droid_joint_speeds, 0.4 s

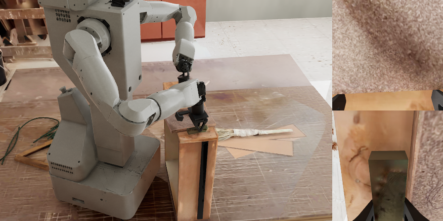R joints -72 -41 96 110 41 49 69, 477 -50 630, 9 1 -100, -57 82 -4, 29. L joints 62 61 -95 -131 88 53 -29, 367 102 628, 19 -29 -94, -83 -56 1, 89. Camera 800 -1386 1663, -28 78 -56, 94 34 0

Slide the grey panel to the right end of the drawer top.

[-0.02, 0.01, 0.00, -0.04, -0.07, -0.11, 0.05, 0.83, 0.10, -0.01, -0.04, 0.10, -0.26, 0.06, 0.36, 0.01]
